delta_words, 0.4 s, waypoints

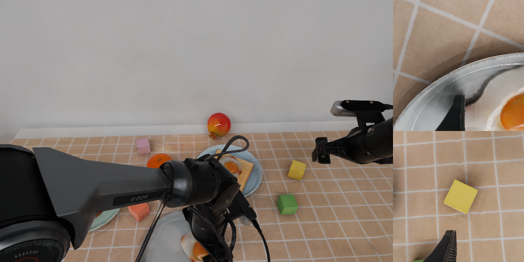R 321 408 361, 0 87 50, 100 0 -1, 96. L 20 528 216, -3 100 -2, 40 -1 -92, 77. Camera 544, 0 68 73, 100 -1 0

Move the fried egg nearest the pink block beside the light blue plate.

R right 0 open 1 L right 10 up 29 away 3 tipright 1 close 4
